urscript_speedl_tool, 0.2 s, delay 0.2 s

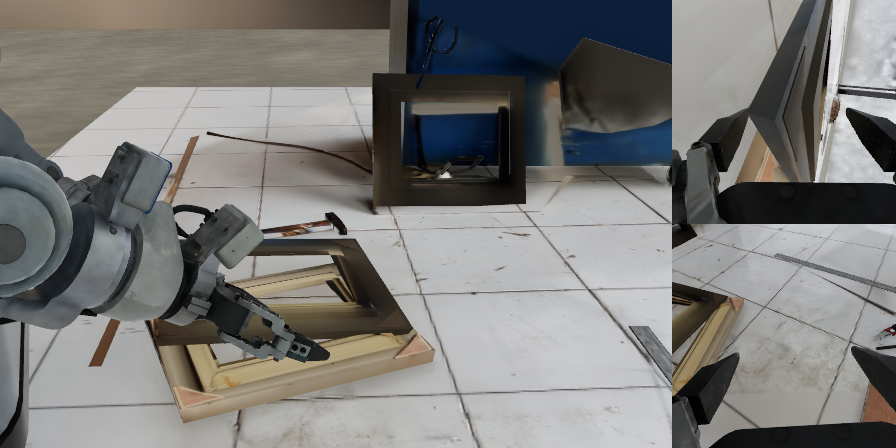R -37 356 608, 66 58 48, 59 -1 -81, 101. L -270 528 1157, 89 39 -23, 37 -92 -10, 88. Camera 599, 0 37 93, 100 0 0

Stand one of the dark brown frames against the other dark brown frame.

speedl(in_tool([0.000, 0.000, 0.000, 0.00, 0.00, 0.00]), a=5) # right
rq_move(0) # right
speedl(in_tool([0.000, 0.013, -0.012, 0.00, 0.00, 0.00]), a=5) # left
rq_move(134) # left
